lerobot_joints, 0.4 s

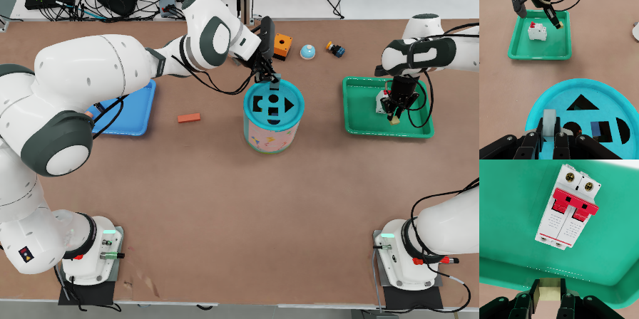R joints 3 20 -3 -123 -5 118 -12, 445 -548 72, -41 -11 -91, 26 -97 0, 29. L joints -53 26 7 -95 -48 138 78, 477 -85 261, -6 -61 -79, -100 7 2, 15. Camera -98 3 1024, 36 2 -93, 1 -100 -2
{"right_j1.pos": 2.8, "right_j2.pos": 19.7, "right_j3.pos": -2.9, "right_j4.pos": -123.0, "right_j5.pos": -4.5, "right_j6.pos": 118.4, "right_j7.pos": -11.5, "right_grip.pos": 33, "left_j1.pos": -53.0, "left_j2.pos": 26.0, "left_j3.pos": 7.0, "left_j4.pos": -94.7, "left_j5.pos": -48.5, "left_j6.pos": 137.6, "left_j7.pos": 78.4, "left_grip.pos": 17}

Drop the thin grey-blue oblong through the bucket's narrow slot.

{"right_j1.pos": 2.8, "right_j2.pos": 19.7, "right_j3.pos": -2.9, "right_j4.pos": -123.0, "right_j5.pos": -4.5, "right_j6.pos": 118.4, "right_j7.pos": -11.5, "right_grip.pos": 0, "left_j1.pos": -51.7, "left_j2.pos": 28.5, "left_j3.pos": 5.6, "left_j4.pos": -93.9, "left_j5.pos": -51.6, "left_j6.pos": 138.8, "left_j7.pos": 82.2, "left_grip.pos": 0}
